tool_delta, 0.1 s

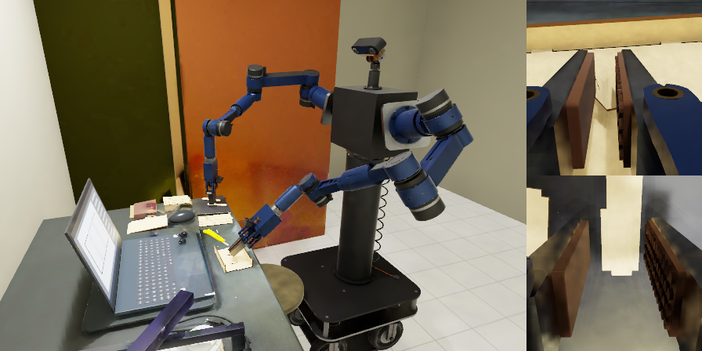R -226 616 1378, 0 100 -1, -13 -1 -99, 26. L -95 605 954, -73 64 -24, -32 0 95, 9. Camera 641, 0 34 94, 100 0 0

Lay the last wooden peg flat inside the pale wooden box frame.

R500500500500500500501 L489500507500500500508
